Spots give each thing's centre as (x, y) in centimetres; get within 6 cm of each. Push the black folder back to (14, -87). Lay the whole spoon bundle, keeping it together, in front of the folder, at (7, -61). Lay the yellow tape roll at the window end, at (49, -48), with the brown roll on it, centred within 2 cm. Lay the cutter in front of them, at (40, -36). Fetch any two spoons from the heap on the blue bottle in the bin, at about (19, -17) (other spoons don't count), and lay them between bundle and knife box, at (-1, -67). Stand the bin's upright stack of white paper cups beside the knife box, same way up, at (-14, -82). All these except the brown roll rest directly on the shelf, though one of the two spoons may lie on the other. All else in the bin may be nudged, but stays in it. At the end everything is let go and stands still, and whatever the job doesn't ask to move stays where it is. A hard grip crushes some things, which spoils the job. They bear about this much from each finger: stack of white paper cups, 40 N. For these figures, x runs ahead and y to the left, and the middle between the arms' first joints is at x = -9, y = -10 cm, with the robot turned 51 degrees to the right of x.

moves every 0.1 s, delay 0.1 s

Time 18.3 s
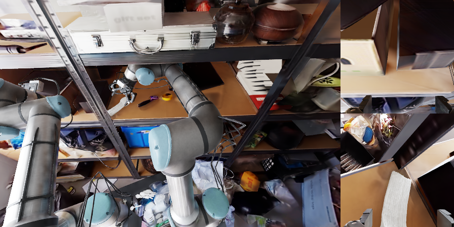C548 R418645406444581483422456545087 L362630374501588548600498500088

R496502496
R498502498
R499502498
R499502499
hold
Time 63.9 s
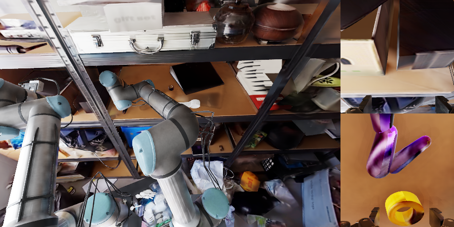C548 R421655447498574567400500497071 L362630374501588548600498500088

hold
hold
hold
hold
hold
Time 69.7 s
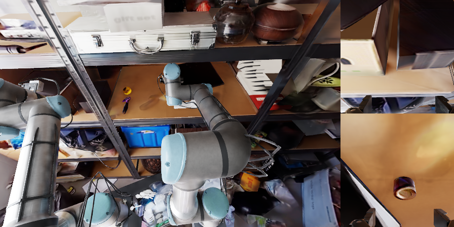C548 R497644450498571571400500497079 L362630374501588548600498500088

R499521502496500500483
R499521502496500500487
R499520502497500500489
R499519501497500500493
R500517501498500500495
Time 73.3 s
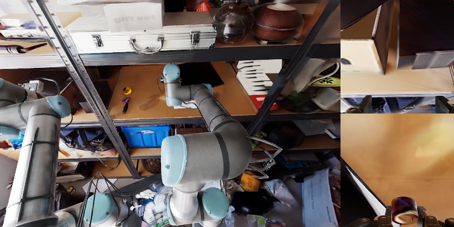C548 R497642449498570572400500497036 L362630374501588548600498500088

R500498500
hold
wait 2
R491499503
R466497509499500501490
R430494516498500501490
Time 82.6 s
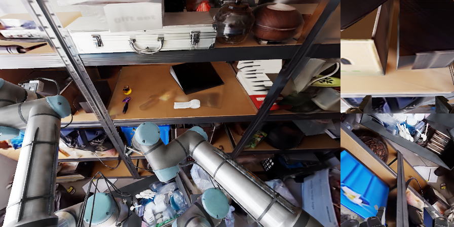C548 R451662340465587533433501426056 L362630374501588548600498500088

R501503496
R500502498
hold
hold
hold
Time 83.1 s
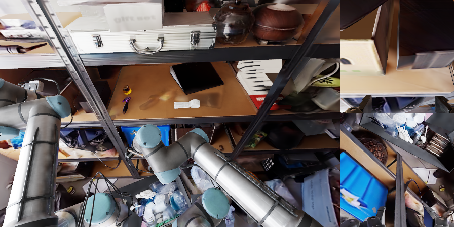C548 R452663338465588533434501425056 L362630374501588548600498500088

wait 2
R499501502
R495505505499500499500
R490512509498499498500
R483521515497498497500
R475531521496497496500
R468543526496496495500
R462556529495495494500
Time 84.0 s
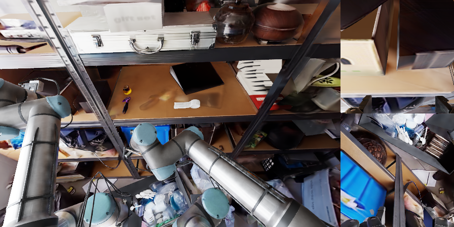C548 R447669342467589530435501424056 L362630374501588548600498500088

R457570530494494492500
R453584530493493491500
R451599528493492490500
R450613523492491490500
R452627517492491489500
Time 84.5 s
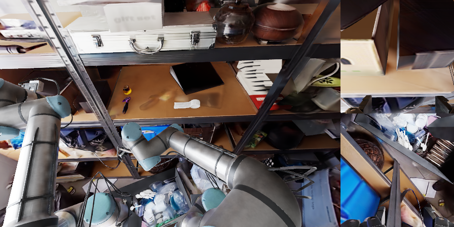C548 R434690350472593523440502420056 L362630374501588548600498500088

R464601510494493491500
R468610504494493491500
R472620497494492490500
R475637489493491490500
R482612489494493492500
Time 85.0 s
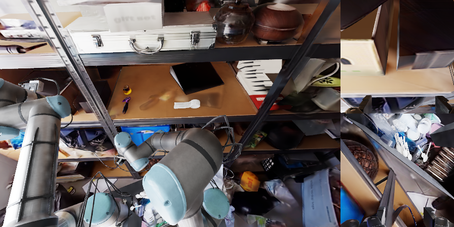C548 R422724352481597514447502415056 L362630374501588548600498500088

R487621481494492491500
R494628473494492490500
R497602477496494492500
R503612470495493492500
R510618463495493491500
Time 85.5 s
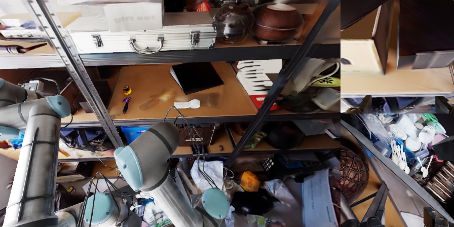C548 R419761346489599507455501411056 L362630374501588548600498500088

R517628455494492491500
R516602463496494492500
R522601459496493492500
R527597456496494492500
R532597453496493492500
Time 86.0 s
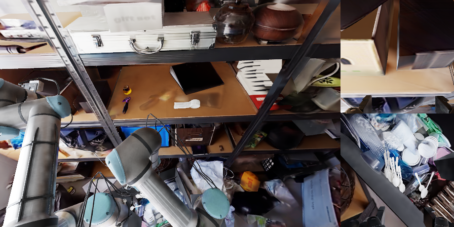C548 R423794335498600502461501408056 L362630374501588548600498500088

R534593453496494493500
R534582456496494494500
R530566463497495495500
R523548472498497496500
R516530482499498497500
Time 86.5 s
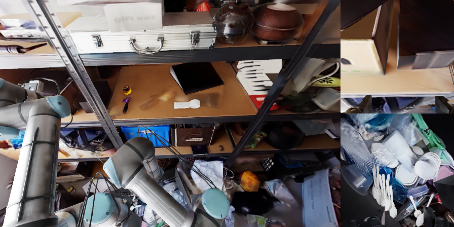C548 R433820322505600498467500406056 L362630374501588548600498500088

R509517490
R505509495
R502505498
R501502499
hold
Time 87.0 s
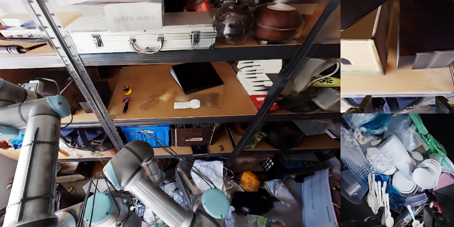C548 R436825319507600498468500405056 L362630374501588548600498500088

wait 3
R499509505500500501500
R497533515501500504500
R498566526502500507500
R502597535503500510500
R509617536504500512500
R516618531505500512500
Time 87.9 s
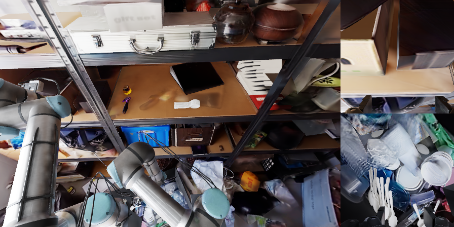C548 R435839324502600499468500405056 L362630374501588548600498500088

R518599522504500510500
R515568514503500507500
R510541507502500504500
R506521504
R503510502
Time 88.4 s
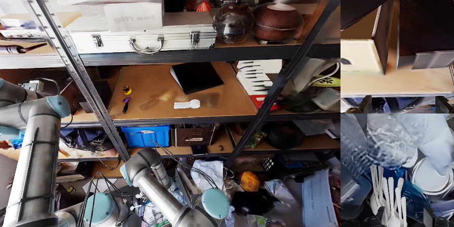C548 R439865331493600502468500405056 L362630374501588548600498500088

R501504501
hold
hold
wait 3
R502504500499500499494
R504509499499500497494
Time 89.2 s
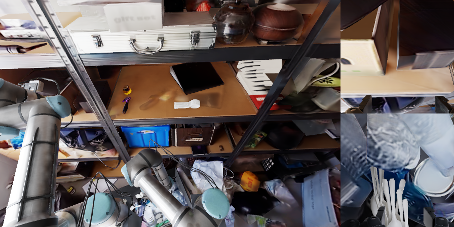C548 R440867331492600503468500405056 L362630374501588548600498500088

R506513499498500495487
R508516498498500494487
R508518498497500493484
R509519497497500493487
R509519497497500493485
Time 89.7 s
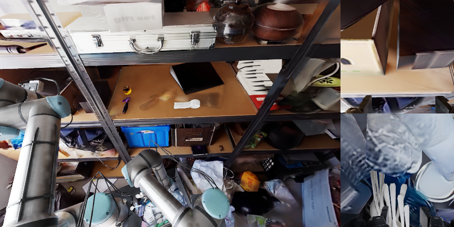C548 R441871331497600501468500405045 L362630374501588548600498500088

R509519497497500493488
R508519497497500493487
R507519497498500494490
R506518498498500495492
R505517498499500496494
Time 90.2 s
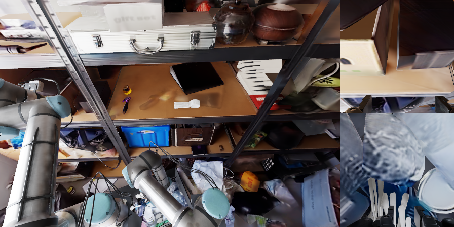C548 R444877331504600498468500405030 L362630374501588548600498500088

R503516499
R502516499
R501515499
R501515499
R501511499500500500474
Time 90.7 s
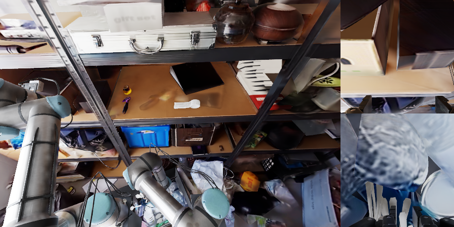C548 R444881331506600498468500405026 L362630374501588548600498500088

R501508499500500500474
R500505499500500500474
R500503499
R500501499500500500483
R500501499500500500490
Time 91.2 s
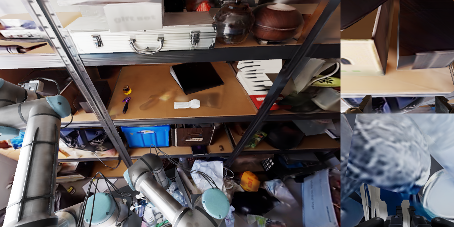C548 R445884330506600498468500405010 L362630374501588548600498500088

R500500499500500499490
R500500500500500500490
hold
hold
hold
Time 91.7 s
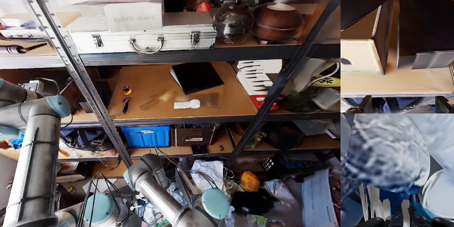C548 R444884330506600498468500405010 L362630374501588548600498500088

hold
R501495500
R503490499
R504486499
R503482500
R503480500
R503479500
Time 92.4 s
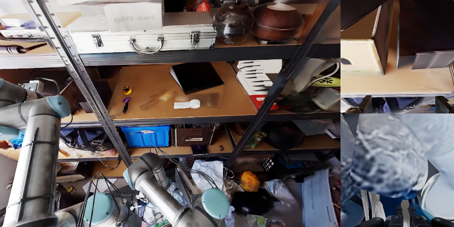C548 R446881330507600498468500405010 L362630374501588548600498500088

R504479499
R505479499
R506480499
R506480499
R506480499
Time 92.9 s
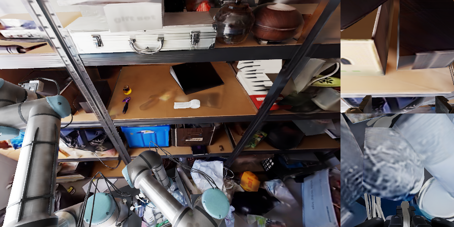C548 R448875329507600498468500405010 L362630374501588548600498500088

R507480498
R507480498
R507480498
R505485499
R503489500
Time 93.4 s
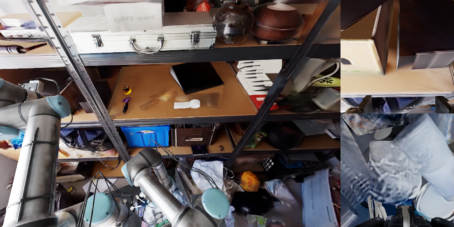C548 R450869328506600498468500405010 L362630374501588548600498500088

R501493501
R500496502
R499498502
R499498502
R499499501
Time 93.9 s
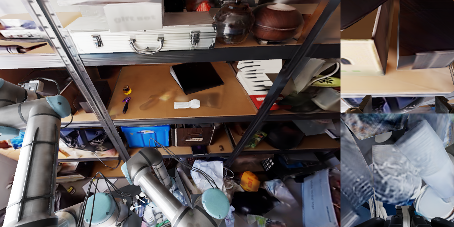C548 R451868328506600498468500405010 L362630374501588548600498500088

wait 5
R499495500
R497480500499499499490
R494457499499497497490
R493430496498496496490
R495405491498494495490
R499385484498493494490
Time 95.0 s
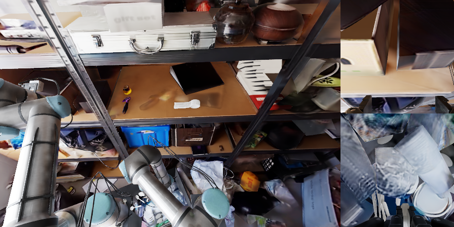C548 R449858328508600497470500405010 L362630374501588548600498500088

R506373476498492494490
R508400478499494495490
R515399472499494495490
R521403468498494495490
R526404464498494495490
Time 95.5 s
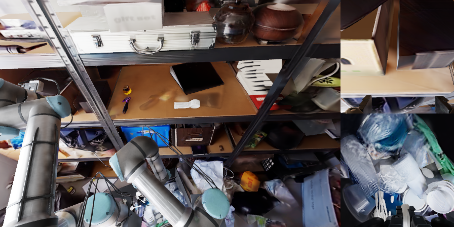C548 R450826323514599497476500403010 L362630374501588548600498500088

R527413464498494495490
R524433470499496496490
R517456479499497497490
R511475487
R506487493
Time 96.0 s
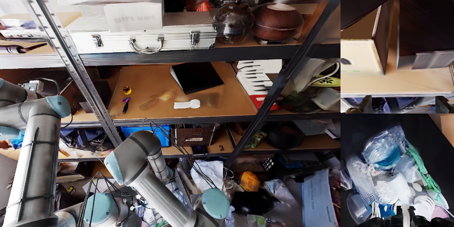C548 R458801314518598496481500402010 L362630374501588548600498500088

R503494496
R502497498
R501499499
hold
hold
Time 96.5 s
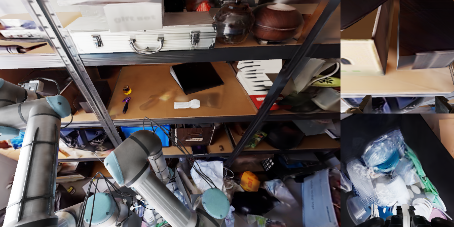C548 R459800313519598496482500402010 L362630374501588548600498500088

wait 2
R498498502
R492491508500501502491
R483480518499502504491
R473466530499503506491
R464449542498505509491
R458430554498506511491
R454410564498507513491
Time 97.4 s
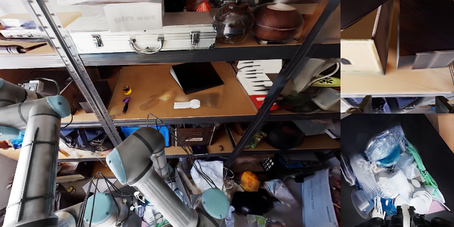C548 R453792319515599495480498402010 L362630374501588548600498500088

R455390571498508515491
R466410557499506512491
R471395559499506513491
R478379559500507515491
R484401547500505512491
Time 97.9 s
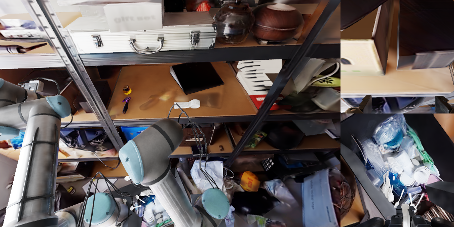C548 R440764337501600492474492404010 L362630374501588548600498500088

R490380548500506514491
R498363545501507515490
R500387534501505513491
R508369530502506514490
R516356522503506516490
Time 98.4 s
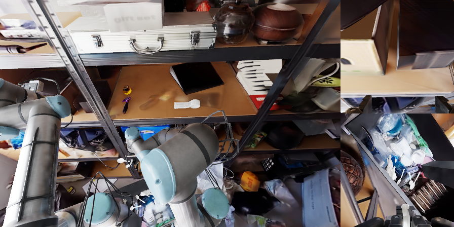C548 R436725351485598492469487406010 L362630374501588548600498500088

R515384515502505513490
R522371506503505514491
R529364495504506515491
R524392493504505512491
R529385482505505512491
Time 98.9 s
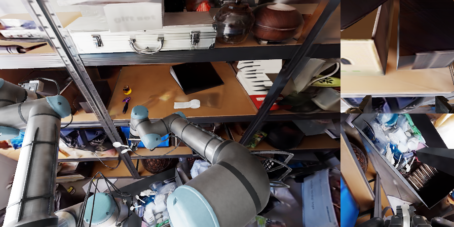C548 R442686355470595495466485407010 L362630374501588548600498500088

R532385472506505513491
R535382461506505513491
R528408466505504510491
R527415461505503510491
R524425458505503509491
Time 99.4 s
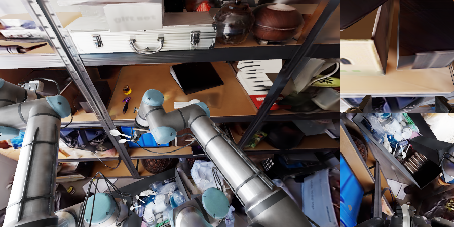C548 R451656347459591501464485408009 L362630374501588548600498500088

R522432457505503509491
R519442459505502507491
R514457468504502506491
R509472478502501504491
R505484487
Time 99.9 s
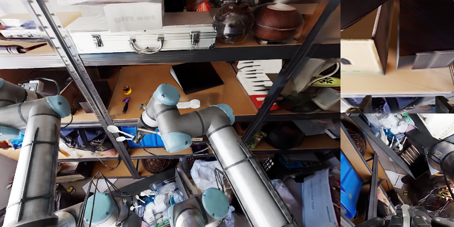C548 R457637336452587506463486408009 L362630374501588548600498500088

R503492494
R501496498
R501498500
hold
hold
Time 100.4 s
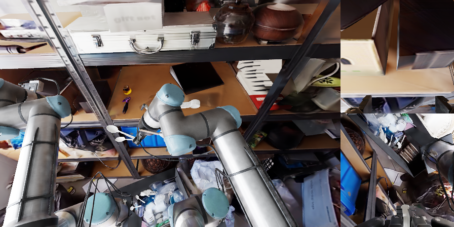C548 R459634333450587507463486408009 L362630374501588548600498500088

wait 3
R502501505501502500491
R508502518502506500491
R520504537503513501491
R535507559505521502491
R554509580507529503491
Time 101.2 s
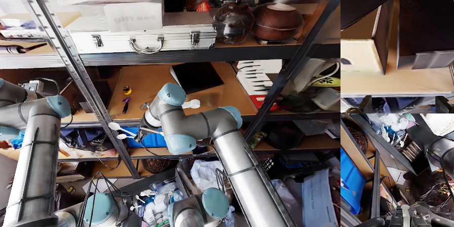C548 R460635338450586510458487410009 L362630374501588548600498500088

R575510596509536504491
R597511605511541504491
R581509581509533503491
R597510579510536503491
R612510574510539502491
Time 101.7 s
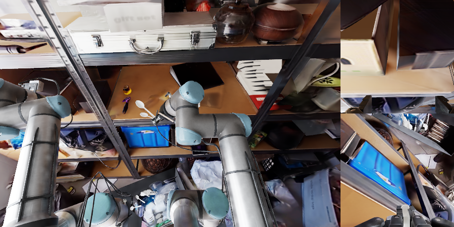C548 R483637368456582537428492431009 L362630374501588548600498500088

R592508557508531501491
R609508554509535501491
R620508546510536500491
R597506533508529500491
R606506527509531499491
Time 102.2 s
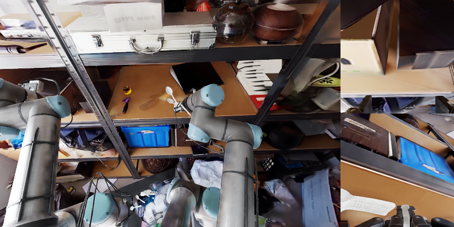C548 R511640386470577556409496458009 L362630374501588548600498500088

R607506519509531499491
R607506513509530498491
R597505507508527498491
R576504502506521499491
R550503499504514499491
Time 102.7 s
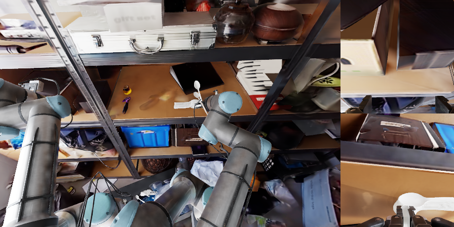C548 R542641393491571569401499487009 L362630374501588548600498500088

R529502499502508500491
R515501499501504500491
R507501499
R503501500
hold
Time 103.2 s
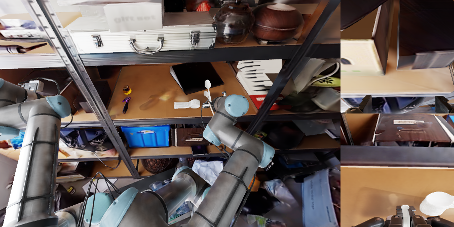C548 R552642393497570572400500497009 L362630374501588548600498500088

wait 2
R499505500495500500491
R499510501490500500491
R499515502486500500491
R499517502483500500491
R499518503481500500491
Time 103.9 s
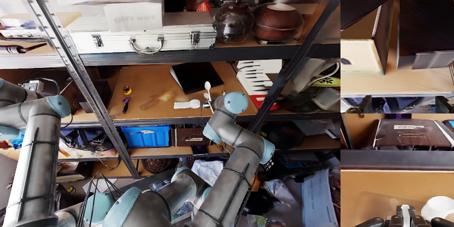C548 R552644394498574567400500497009 L362630374501588548600498500088

R500519503480500500491
R500519503481500500491
R500519502482500500491
R499517502485500500491
R499516501488500500491
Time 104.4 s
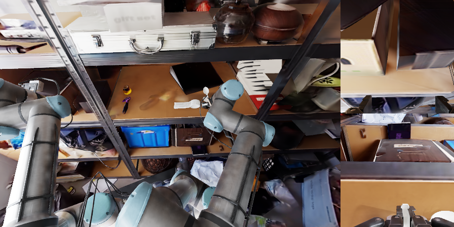C548 R552650394498586552400500497009 L362630374501588548600498500088

R499515501492500500491
R499514501495500500491
R500510500497500500521
R500506500499500500521
R500504500499500500521
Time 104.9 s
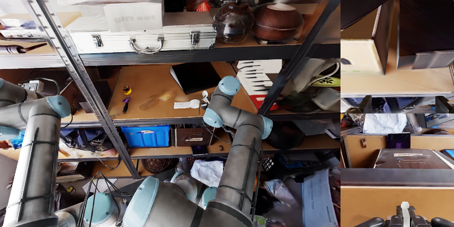C548 R552654395499590544400500497009 L362630374501588548600498500088

R499502500500500500521
R499501500500500500517
hold
hold
hold
